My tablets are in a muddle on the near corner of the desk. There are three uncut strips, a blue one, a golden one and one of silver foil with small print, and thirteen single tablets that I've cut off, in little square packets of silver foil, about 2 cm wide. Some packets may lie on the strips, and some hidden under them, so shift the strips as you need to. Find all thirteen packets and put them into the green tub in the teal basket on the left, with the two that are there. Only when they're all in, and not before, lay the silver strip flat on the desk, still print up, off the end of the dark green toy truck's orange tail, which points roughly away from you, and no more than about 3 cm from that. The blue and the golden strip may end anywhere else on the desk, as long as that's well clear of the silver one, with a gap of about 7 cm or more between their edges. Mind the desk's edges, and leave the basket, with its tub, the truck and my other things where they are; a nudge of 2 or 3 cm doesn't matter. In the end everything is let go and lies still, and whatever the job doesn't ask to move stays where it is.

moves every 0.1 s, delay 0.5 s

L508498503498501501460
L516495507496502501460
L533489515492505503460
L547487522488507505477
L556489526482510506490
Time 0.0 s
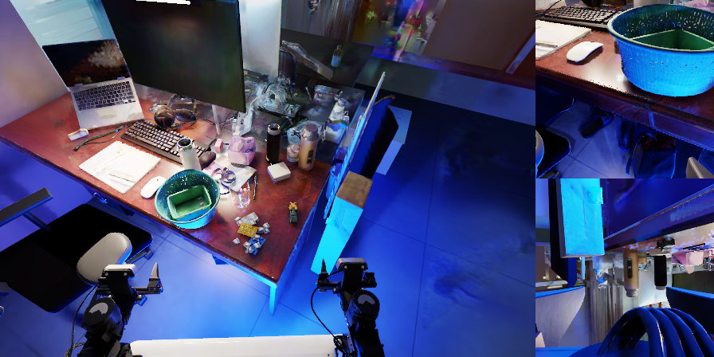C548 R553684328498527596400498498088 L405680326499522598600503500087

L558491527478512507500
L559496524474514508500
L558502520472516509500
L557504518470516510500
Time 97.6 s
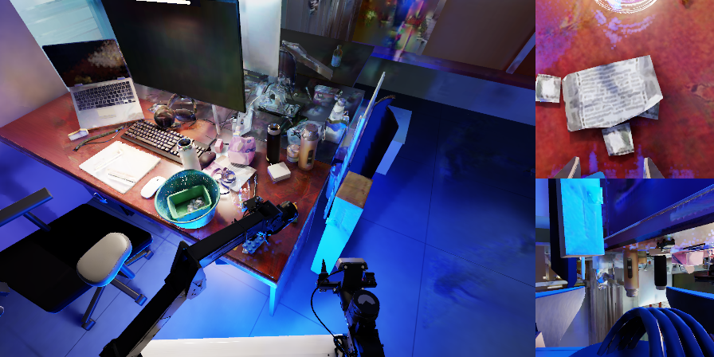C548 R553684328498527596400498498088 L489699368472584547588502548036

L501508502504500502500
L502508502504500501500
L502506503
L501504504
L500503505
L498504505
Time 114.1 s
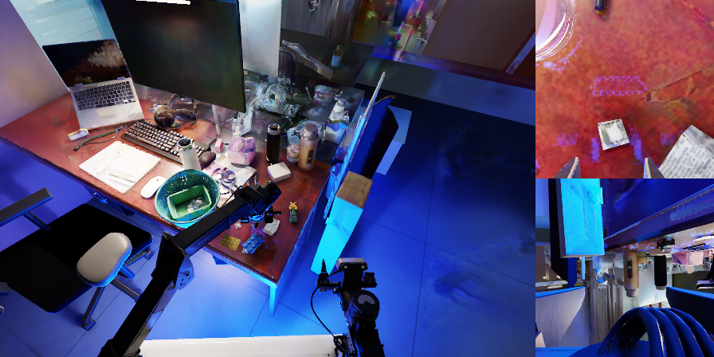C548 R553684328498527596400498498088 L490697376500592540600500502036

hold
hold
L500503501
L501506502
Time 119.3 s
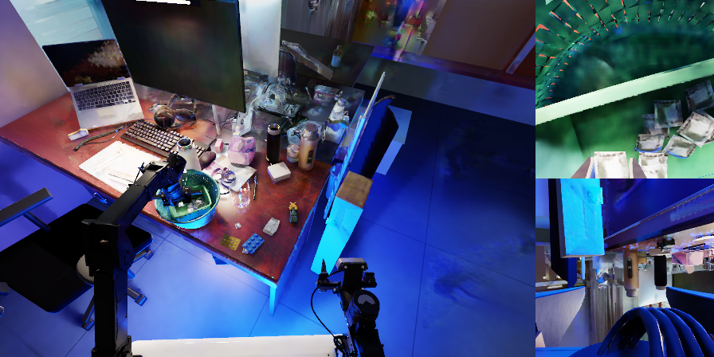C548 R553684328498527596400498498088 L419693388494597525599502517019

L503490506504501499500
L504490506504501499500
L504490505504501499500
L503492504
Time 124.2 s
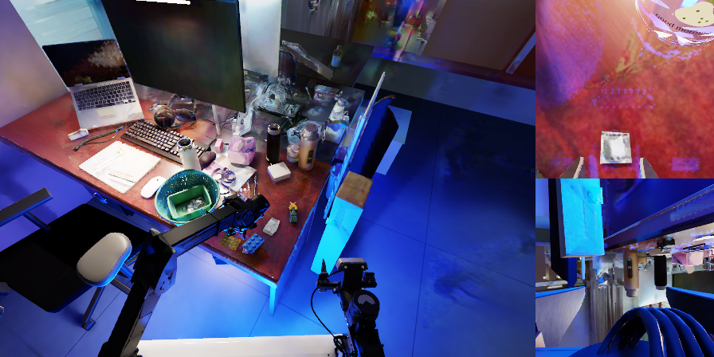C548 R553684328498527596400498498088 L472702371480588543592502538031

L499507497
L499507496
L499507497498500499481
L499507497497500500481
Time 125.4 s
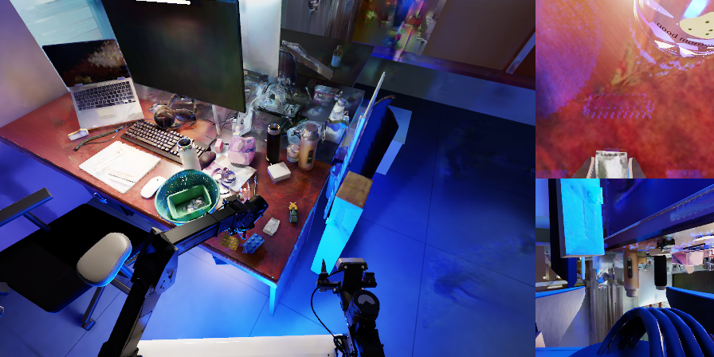C548 R553684328498527596400498498088 L472704373481587545592500539018

L499506496497500500500
L499506496497500500500
L499506496497500500500
L499506496497501501500
L498496496
L498486496
L496463498497501500500
L497441503499502498500
L488429505499503498500
L481427505498504498500
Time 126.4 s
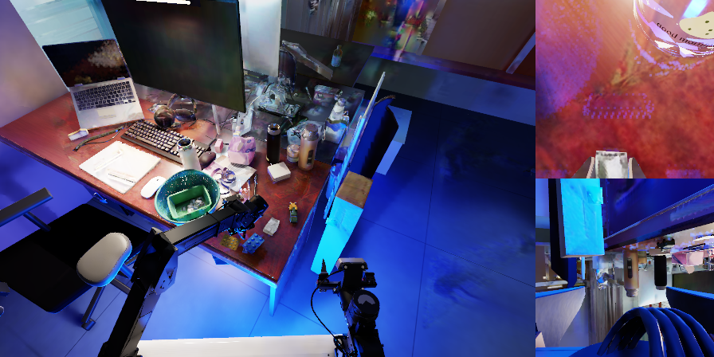C548 R553684328498527596400498498088 L472704373481587545592500539018

L467437507497505498500
L457446508496506499500
L447468512495507499500
L442484514496507498500
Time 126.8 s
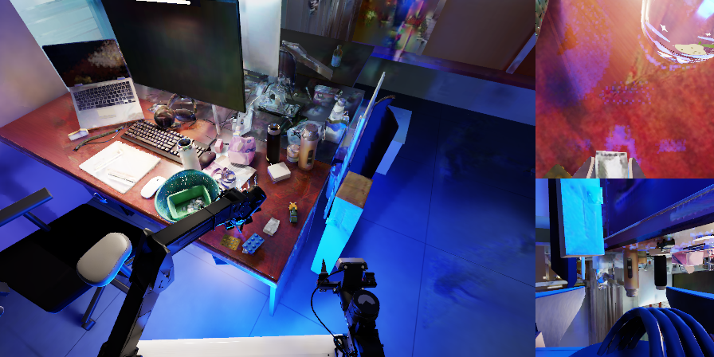C548 R553684328498527596400498498088 L470692372481590540593503538018

L445509517496507498500
L450521521499507497500
L464534522501507497500
L475540522503506498500
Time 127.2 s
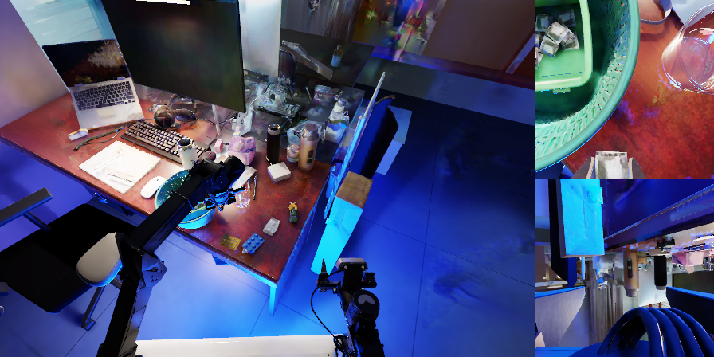C548 R553684328498527596400498498088 L456671376485593535594502534018

L490533519505504498500
L499523516505503498500
L504507512505502499514
L504494509504501499513
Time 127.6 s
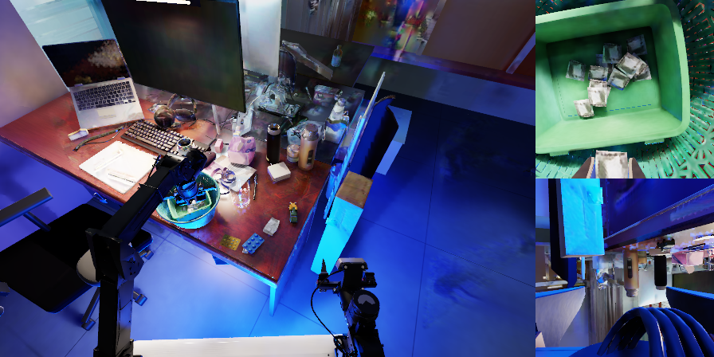C548 R553684328498527596400498498088 L433679380489596525596504529018

L503490507504501499508
L503491506504501500500
L502493505503500500500
L502493505503500500500
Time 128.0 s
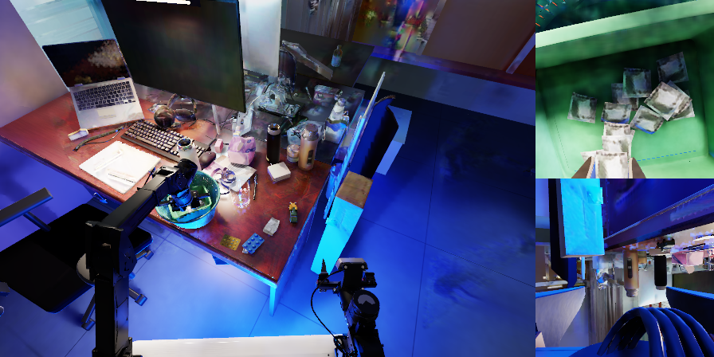C548 R553684328498527596400498498088 L427693384491596525597502525020

L502493505503500500500
L502494505503500500500
L502495504503500500500
L501496503
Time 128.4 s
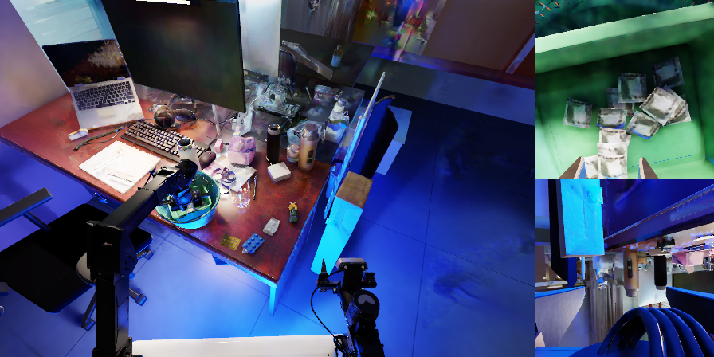C548 R553684328498527596400498498088 L427693384492596526597501525030

L501497502
L500497501
L500497500
L500498500
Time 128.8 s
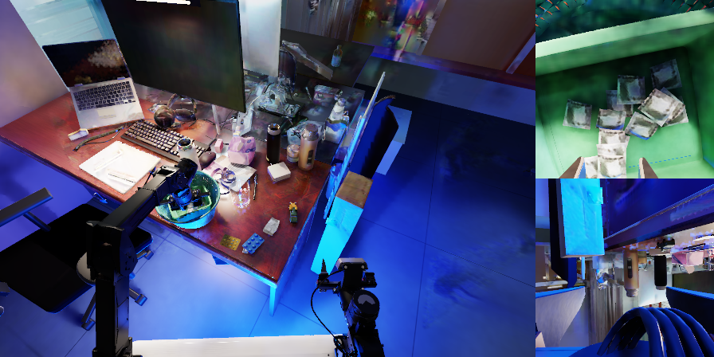C548 R553684328498527596400498498088 L427692385492596527597501525030

hold
hold
hold
hold
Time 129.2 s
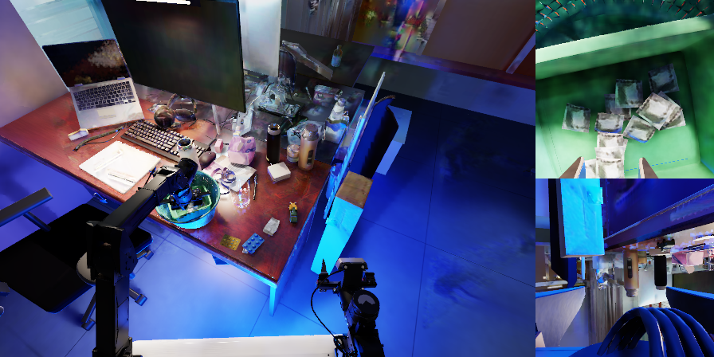C548 R553684328498527596400498498088 L427692386492596528597501525030

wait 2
L501490500
L502479499
L512462493500506500531
L521451485498511500531
L539456474498519500518
L551469465497525501500
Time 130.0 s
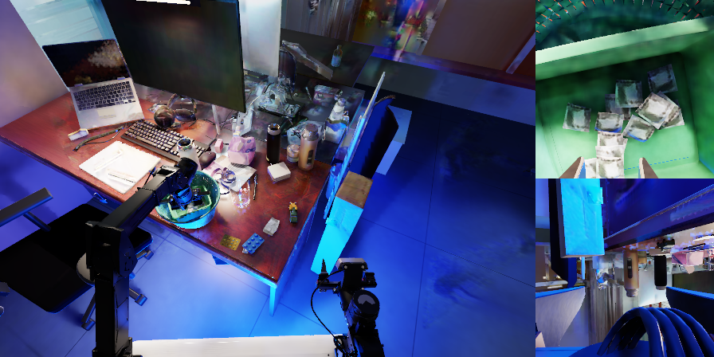C548 R553684328498527596400498498088 L428691386492595529597501525030

L560489461496530501500
L561498461497532500500
L560510463497533500500
L559518466498533500500
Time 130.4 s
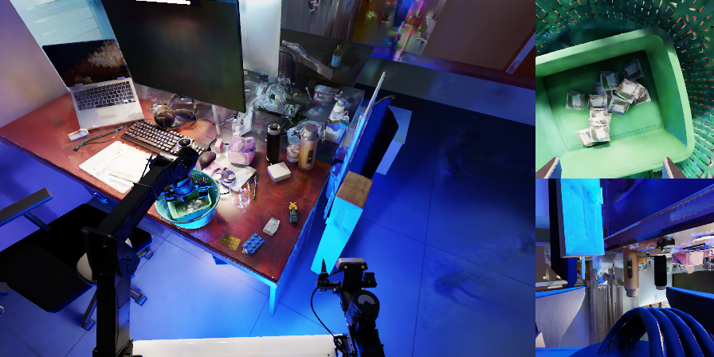C548 R553684328498527596400498498088 L434675384495595531599500516060

L557528468498531500500
L555534470499529499500
L546543476500523498500
L538552481500518499500
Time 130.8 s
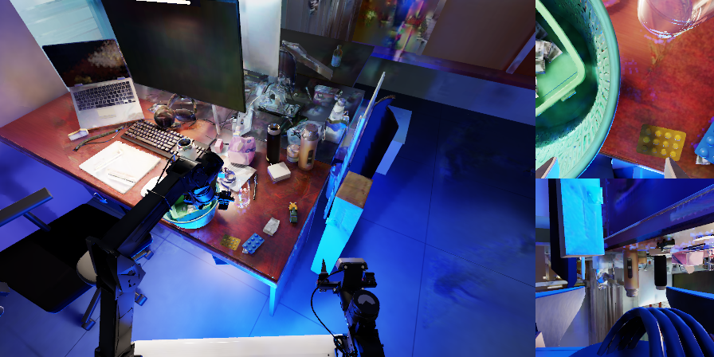C548 R553684328498527596400498498088 L457670370505596528598501478061

L523544491500510499500
L513534497500504498500
L506517501
L503507501
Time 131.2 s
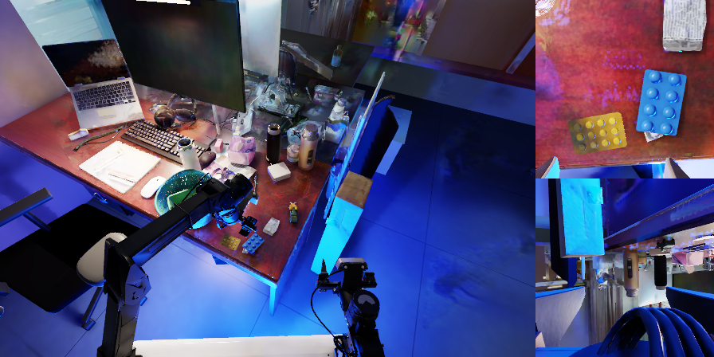C548 R553684328498527596400498498088 L478681357514597522582501443061

L502503500
L501503499
L501503499
L501503499
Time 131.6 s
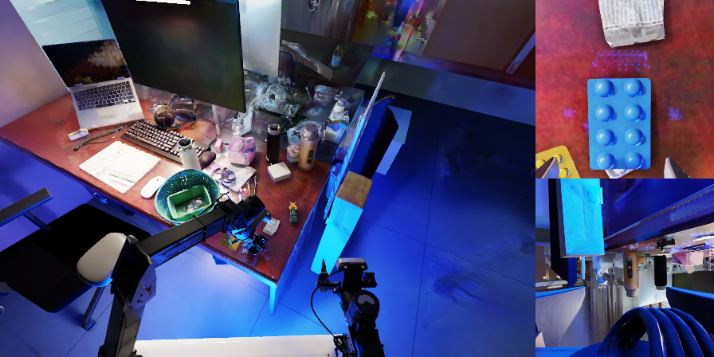C548 R553684328498527596400498498088 L485695352517597520575501434061

L501503499
L500502500
hold
hold
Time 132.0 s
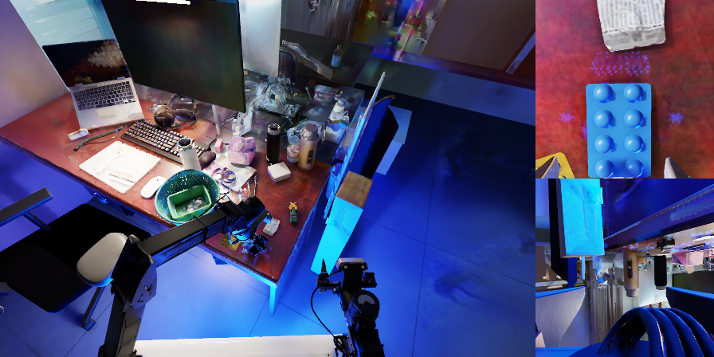C548 R553684328498527596400498498088 L485697353518596521575501434061

hold
hold
L501503500
L502506501
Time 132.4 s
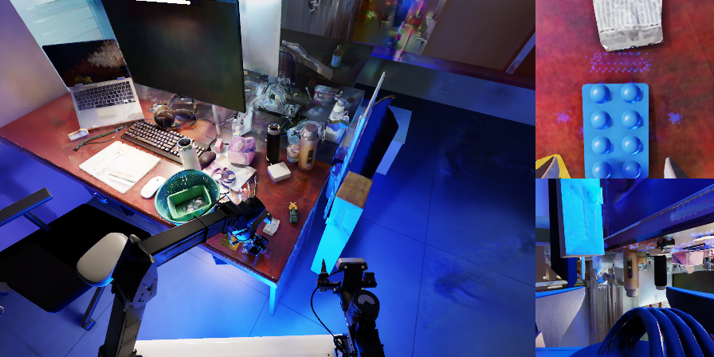C548 R553684328498527596400498498088 L485697353518596520575500434061

L503509501
L502509501
L502509501
L502508502
L503508501
L502508501
L502508501
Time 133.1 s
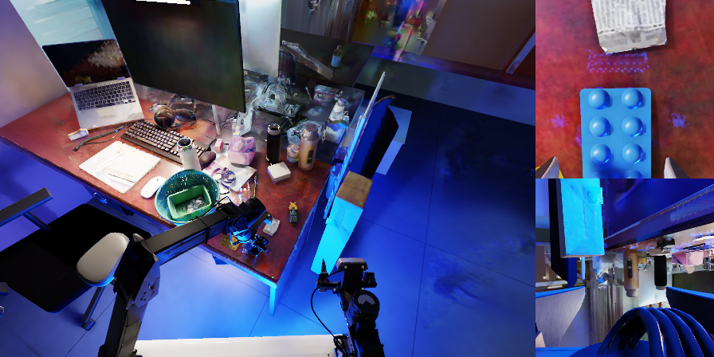C548 R553684328498527596400498498088 L486700353518596520575500434061

L502507501
L500507500
L499507498
L498508498
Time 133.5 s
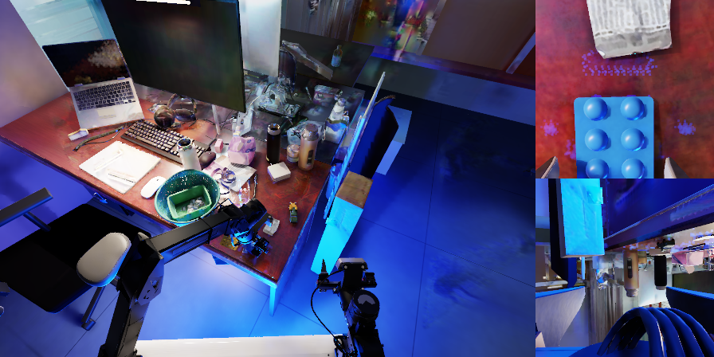C548 R553684328498527596400498498088 L486703354518596520575500434061

L498507498499499501471
L498507498499499502471
L497507497498500502484
L497507497498500502486
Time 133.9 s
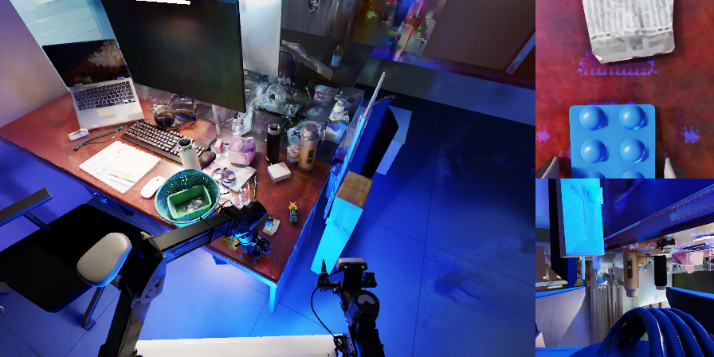C548 R553684328498527596400498498088 L487705354518596520575499434061

L497507497498500502486
L497507497499499502487
L497507497
L497507497
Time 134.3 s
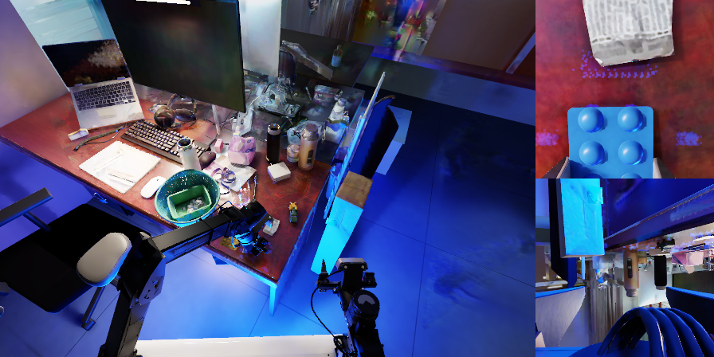C548 R553684328498527596400498498088 L487705354520596521575499434047

L497507497
L497507497
L497507497
L497507497
L497507497
L497507497
L499497496
L500488495
L513477485
L527469479500500501490
L533486474
L530507474
L516522484
L507523494
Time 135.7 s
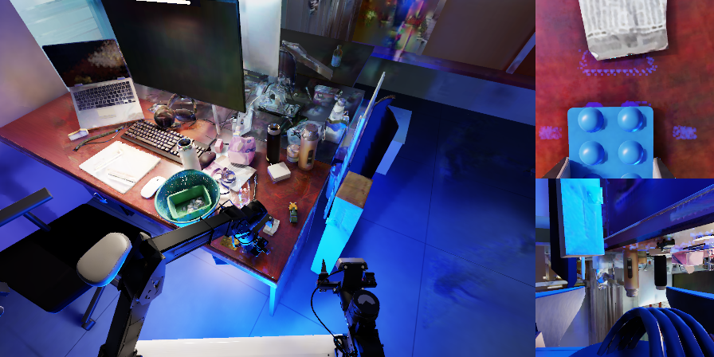C548 R553684328498527596400498498088 L488702353518596520575500434047

L502513502501498500514
L501506502501499500514
L500500501501499499510
hold
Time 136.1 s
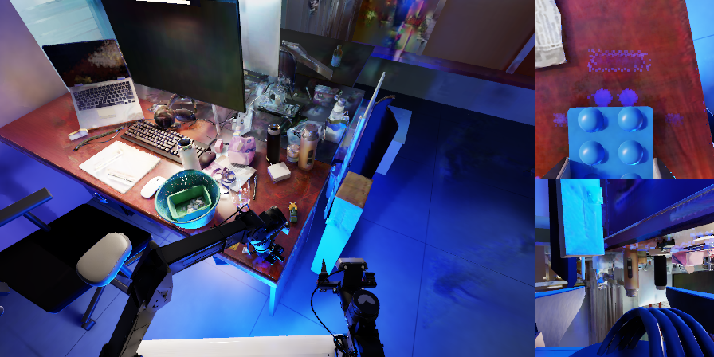C548 R553684328498527596400498498088 L499698345519596519573499432047

hold
hold
hold
hold
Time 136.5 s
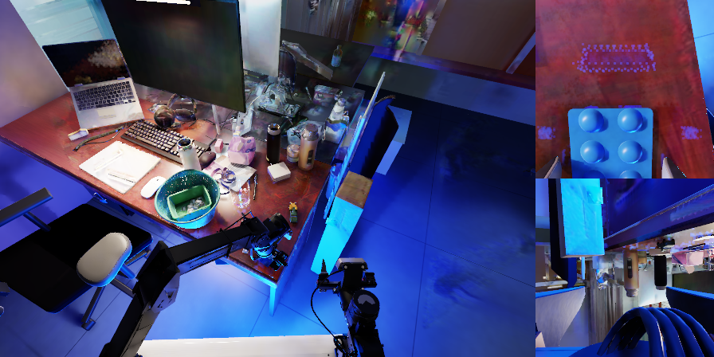C548 R553684328498527596400498498088 L501704343518597519574500433059

L496488502
L493476504
L474464513
L456459520500502500500
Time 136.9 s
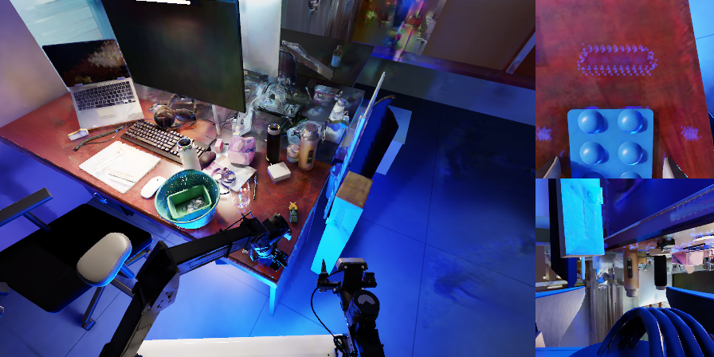C548 R553684328498527596400498498088 L501705343518597519574499433059

L455472520500502501472
L465488513499503501472
L485499502498504501484
L497499498499503500500
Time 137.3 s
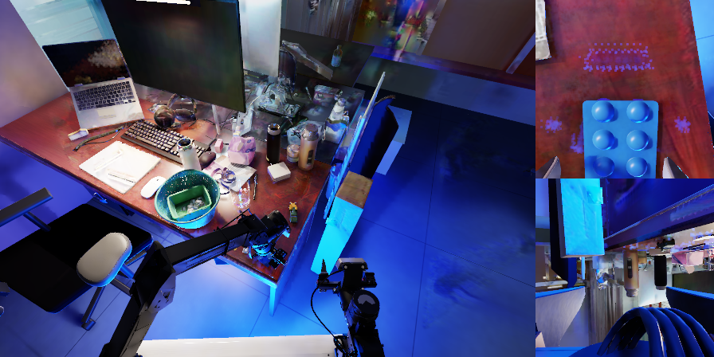C548 R553684328498527596400498498088 L500701343517597519575500434059

L502499497
L502499498
L502499499
L502498499
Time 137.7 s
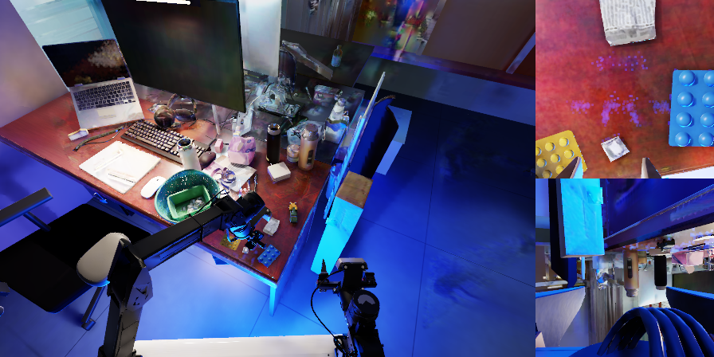C548 R553684328498527596400498498088 L484690352517596520575501434033

L502498499
L501499500
L501499500
hold
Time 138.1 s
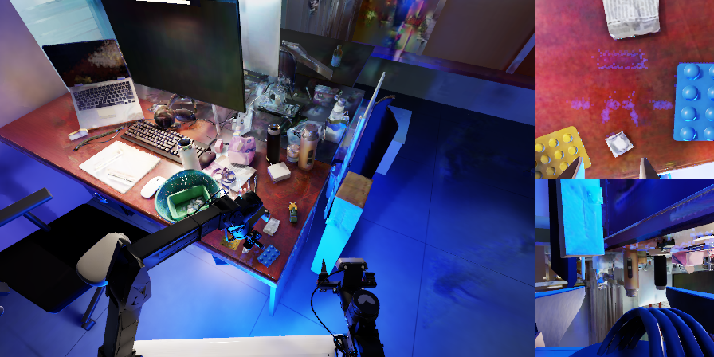C548 R553684328498527596400498498088 L483690351517597519574501433032

hold
L499502497500497500500
L496505495499494500500
L494510494498482501500
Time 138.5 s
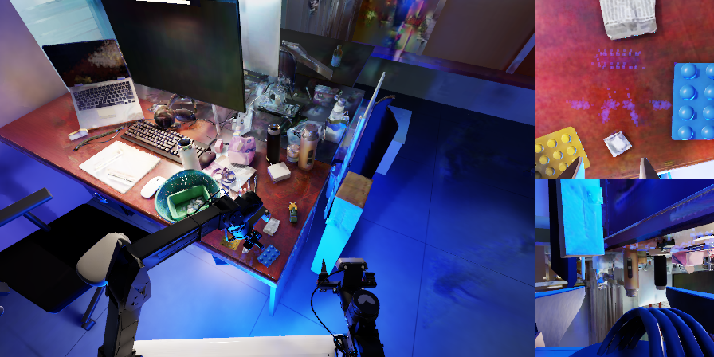C548 R553684328498527596400498498088 L484690351517597519574500433032

L493513494497472502500
L492515494497466503500
L492516494496465503500
L491518495496473503500
L493517496497483503500
L495511499499491502500
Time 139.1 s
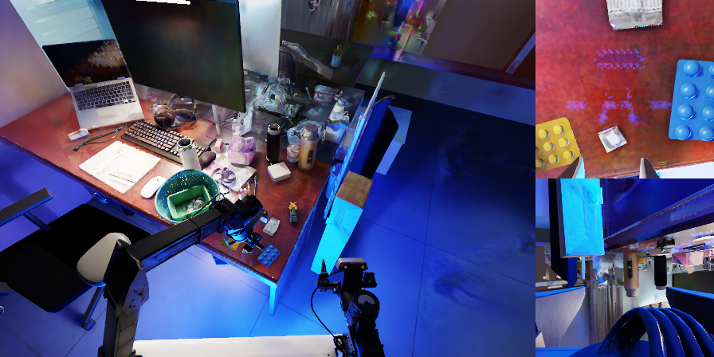C548 R553684328498527596400498498088 L483691349515597520582499442032

L496508499500496502500
L497505500
L497504501
L497503501
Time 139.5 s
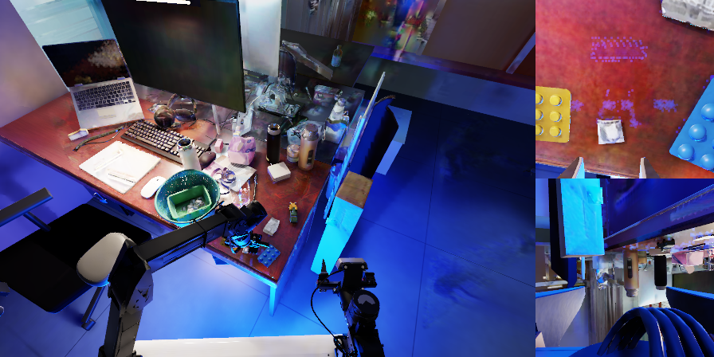C548 R553684328498527596400498498088 L481695347506598520597499474032

L497503501
L498503500
L498503500
L499502500
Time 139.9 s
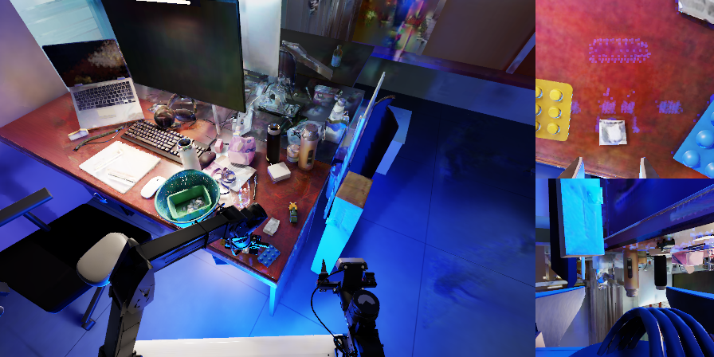C548 R553684328498527596400498498088 L481697346505598520598499479032

hold
hold
hold
hold
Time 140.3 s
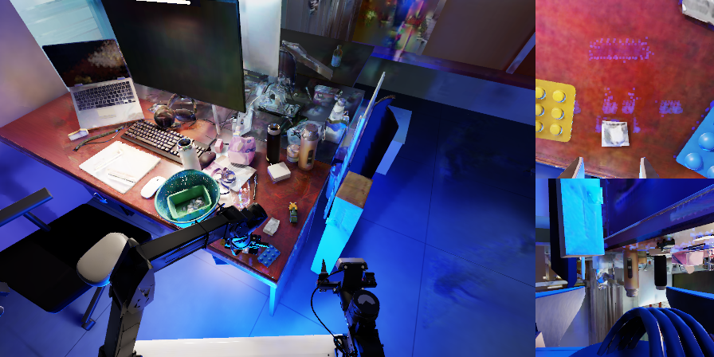C548 R553684328498527596400498498088 L480697347504598520598500479032

L500502500
L500505500
L501507501
L501508501
L501508501
L501507501
L501508502
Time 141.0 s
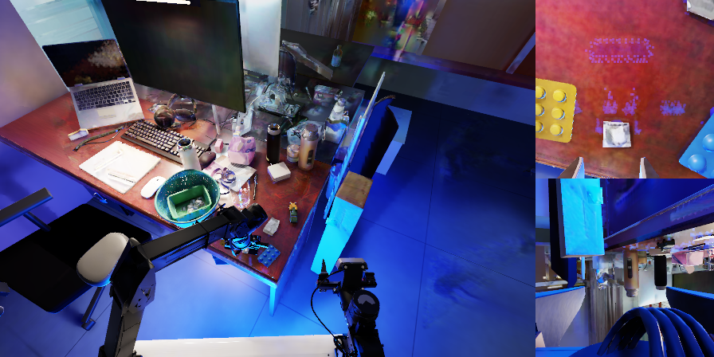C548 R553684328498527596400498498088 L480698347503598520598501480032

L501509502
L501506501
L501505502
L501506502
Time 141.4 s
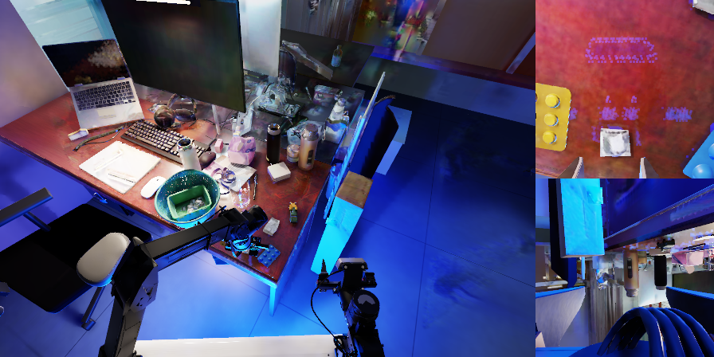C548 R553684328498527596400498498088 L480701347503598520598501480032

L500506502
L498506500
L497507499
L498507499
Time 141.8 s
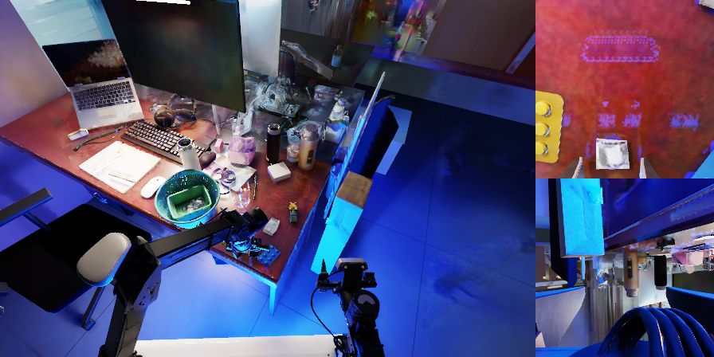C548 R553684328498527596400498498088 L480703347503598520598501480032

L498506499499500501480
L497506500499500501480
L496506499499500501490
L496506499499500501494
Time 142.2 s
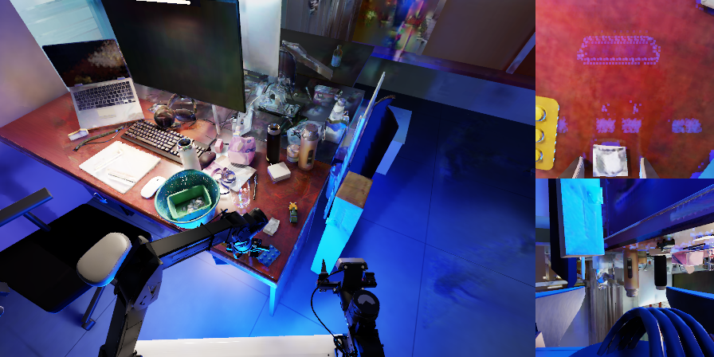C548 R553684328498527596400498498088 L481705347504598520598500480032

L496506499499500501494
L496507499499500502494
L496506499499500502504
L496506499
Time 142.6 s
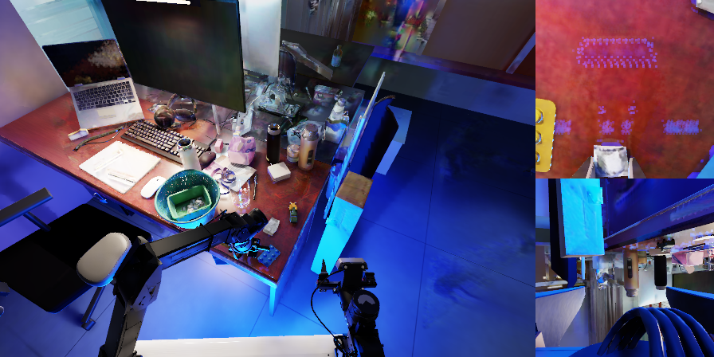C548 R553684328498527596400498498088 L481705347505598521598500479019

L496506499
L496506499
L496506499
L496506499
L496506499
L496506499
L495497499
L494488500
L488466505499499501500
L484447510500497500500
L473440517502496499500
L464445520502495500500
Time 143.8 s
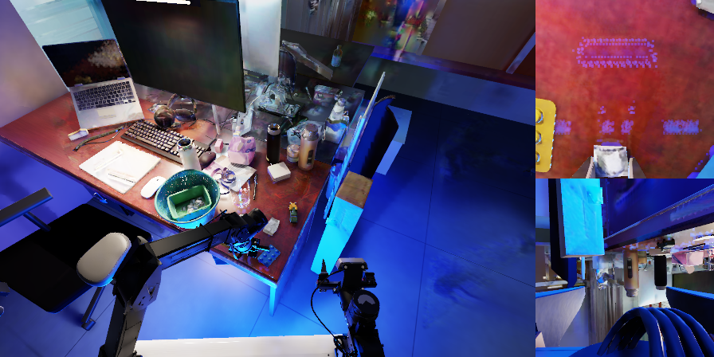C548 R553684328498527596400498498088 L481705347505598521598499479019

L455455526501494501500
L450461530502494501500
L447471533502494501500
L447476535503494500500
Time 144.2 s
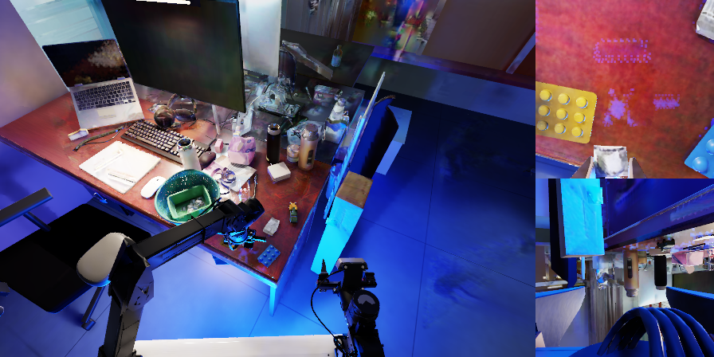C548 R553684328498527596400498498088 L477691350503598521599500483019

L446488537503494500500
L447499538502494500500
L451513539501495500500
L455522540502496499500
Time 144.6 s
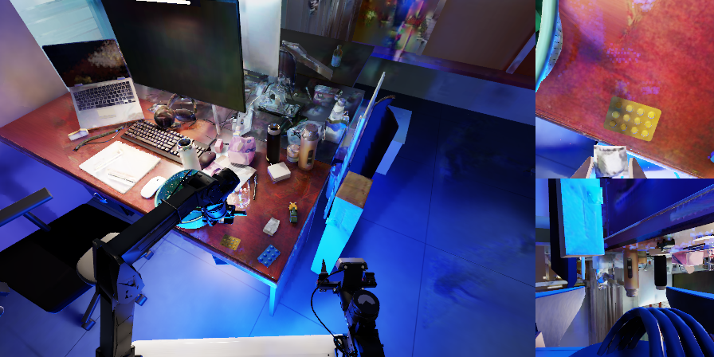C548 R553684328498527596400498498088 L460675362501597524600501493019

L467536535502498499500
L476545532502499499500
L490541521
L498533514502502498500
